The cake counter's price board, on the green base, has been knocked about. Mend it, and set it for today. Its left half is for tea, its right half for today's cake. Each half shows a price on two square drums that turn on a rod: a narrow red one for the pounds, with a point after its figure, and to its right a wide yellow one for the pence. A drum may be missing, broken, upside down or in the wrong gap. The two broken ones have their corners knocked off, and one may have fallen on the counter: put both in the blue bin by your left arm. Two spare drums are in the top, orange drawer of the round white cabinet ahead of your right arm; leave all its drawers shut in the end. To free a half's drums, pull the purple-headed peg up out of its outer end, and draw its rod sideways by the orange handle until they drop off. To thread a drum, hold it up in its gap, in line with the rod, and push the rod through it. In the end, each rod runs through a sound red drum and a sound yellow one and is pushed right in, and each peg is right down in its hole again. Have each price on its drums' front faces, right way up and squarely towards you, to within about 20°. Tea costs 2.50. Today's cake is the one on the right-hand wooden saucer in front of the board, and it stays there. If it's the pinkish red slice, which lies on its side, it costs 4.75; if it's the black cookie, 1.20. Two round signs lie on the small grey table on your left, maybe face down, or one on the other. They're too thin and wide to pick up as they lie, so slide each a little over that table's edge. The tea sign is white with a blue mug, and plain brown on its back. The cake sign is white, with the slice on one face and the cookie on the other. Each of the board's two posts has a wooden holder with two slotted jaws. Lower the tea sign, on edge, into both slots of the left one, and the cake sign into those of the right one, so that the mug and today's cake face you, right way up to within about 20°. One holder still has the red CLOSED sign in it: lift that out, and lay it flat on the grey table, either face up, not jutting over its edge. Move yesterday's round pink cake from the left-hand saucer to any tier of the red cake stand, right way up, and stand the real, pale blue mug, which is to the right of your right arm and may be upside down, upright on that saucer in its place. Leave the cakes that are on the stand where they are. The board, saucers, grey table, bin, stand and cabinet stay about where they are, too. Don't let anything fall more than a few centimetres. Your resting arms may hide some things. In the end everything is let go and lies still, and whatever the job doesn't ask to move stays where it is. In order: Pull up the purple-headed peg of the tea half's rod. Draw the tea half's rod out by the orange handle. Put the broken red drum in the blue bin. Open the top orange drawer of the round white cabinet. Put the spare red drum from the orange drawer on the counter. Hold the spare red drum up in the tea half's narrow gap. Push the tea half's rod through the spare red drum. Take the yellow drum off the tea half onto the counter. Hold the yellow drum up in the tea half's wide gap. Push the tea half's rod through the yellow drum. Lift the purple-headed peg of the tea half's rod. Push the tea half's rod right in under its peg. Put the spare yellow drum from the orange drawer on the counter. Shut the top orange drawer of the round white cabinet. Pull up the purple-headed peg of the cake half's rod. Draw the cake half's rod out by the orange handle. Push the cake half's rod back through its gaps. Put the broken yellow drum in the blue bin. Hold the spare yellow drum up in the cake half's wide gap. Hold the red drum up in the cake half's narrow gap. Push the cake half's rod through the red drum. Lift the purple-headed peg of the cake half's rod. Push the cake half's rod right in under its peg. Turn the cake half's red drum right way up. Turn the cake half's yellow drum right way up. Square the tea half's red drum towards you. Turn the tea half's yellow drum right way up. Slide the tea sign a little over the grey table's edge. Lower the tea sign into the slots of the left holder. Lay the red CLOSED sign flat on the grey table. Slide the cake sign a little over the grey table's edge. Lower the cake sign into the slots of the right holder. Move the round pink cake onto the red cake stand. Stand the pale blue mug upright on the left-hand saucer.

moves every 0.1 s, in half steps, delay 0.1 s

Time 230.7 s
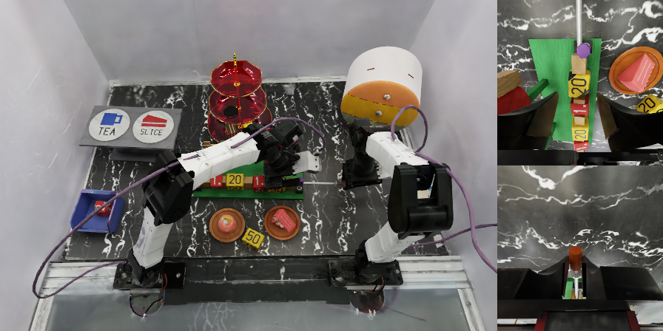C559 R578726361519598499496500400021 L523715363540591508496510401065

L498506501
L498506501
L500506500
L499506498
L501504498
hold
